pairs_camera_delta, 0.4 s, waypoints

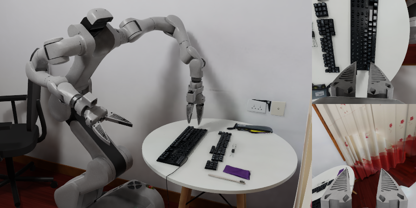R -148 121 1413, 77 51 -39, -63 51 -58, 119. L 218 100 1961, -1 94 34, -91 -15 39, 50. Base. Camera 842, 0 -94 -34

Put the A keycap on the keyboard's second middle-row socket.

R: position x=+0 y=-1 z=+0 rotation rx=+0.0 ry=+0.0 rz=+0.0 grip=+1 | L: position x=+8 y=-31 z=-23 rotation rx=+0.5 ry=+0.3 rz=-0.3 grip=+2 | base forward=+0 left=+0 turn_left=+0.0
